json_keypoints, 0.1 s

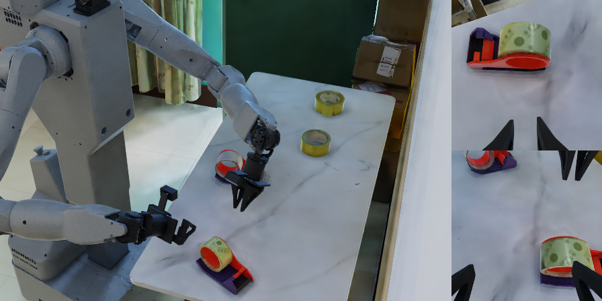R 560 -235 161, 12 83 -54, 99 -10 8, 89. L 657 -81 153, -5 -53 -84, -99 10 0, 20. Base. Head 0 54. Camera 1357 -1232 1408, -43 66 -62, 84 54 0
{"right": {"points": [545.7, -334.5, 225.7, 506.4, -229.3, 156.7, 614.5, -239.8, 165.1]}, "left": {"points": [663.9, -17.3, 254.1, 637.3, -79.3, 152.9, 677.4, -83.5, 152.9]}, "base": [0.0, 0.0, 0.000], "head": [0.000, 0.948]}

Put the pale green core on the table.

{"right": {"points": [545.9, -334.7, 225.7, 506.4, -229.5, 156.9, 614.6, -239.8, 165.3]}, "left": {"points": [663.8, -17.4, 254.0, 636.6, -79.4, 152.8, 677.7, -83.7, 152.8]}, "base": [9.9, -1.7, -0.007]}
